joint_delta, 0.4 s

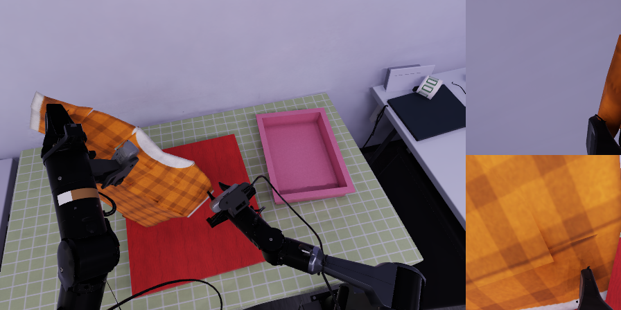R joints 51 80 -59 -83 26 89, 339 -22 285, 86 39 -33, 43 -90 5, 33. L joints -39 86 -129 66 51 81, 359 211 653, 96 14 23, 12 54 -83, 11. Camera 10 16 1015, 50 -13 -86, -24 -97 0

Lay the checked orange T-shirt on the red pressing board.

R508543487426527587499 L500500500500500500489
